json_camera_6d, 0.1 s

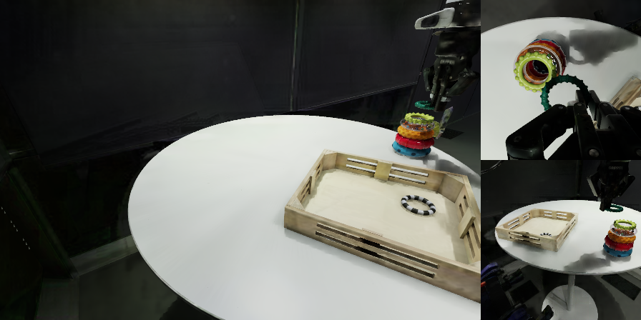R 493 -136 577, 7 89 46, 1 46 -89, 12. Camera 350, -5 -87 -48
{"arm": {"position": [0.493, -0.136, 0.577], "rotation": [0.998, -0.066, -0.020, 0.012, 0.458, -0.889], "gripper": 0.012}}

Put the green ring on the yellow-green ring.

{"arm": {"position": [0.507, -0.148, 0.611], "rotation": [0.998, -0.055, -0.020, 0.008, 0.466, -0.885], "gripper": 0.000}}
